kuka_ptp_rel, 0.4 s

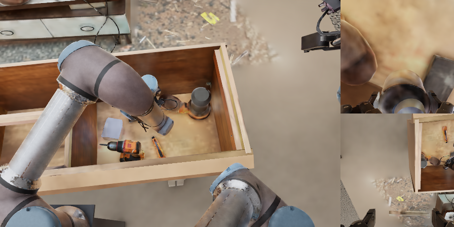R joints 46 -126 110 -96 -70 -41, 378 -367 829, 49 -1 -87, -1 100 -1, 88. L joints 54 -19 96 -175 -76 -66, 621 110 83, 25 13 -96, -52 85 -2, 78. Camera 10 -33 1312, 40 2 -92, 0 -100 -2

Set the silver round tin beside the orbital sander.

L: PTP_REL {A1 0.38, A2 2.51, A3 -2.56, A4 0.03, A5 0.00, A6 0.00}
L: GRIP(38.0)
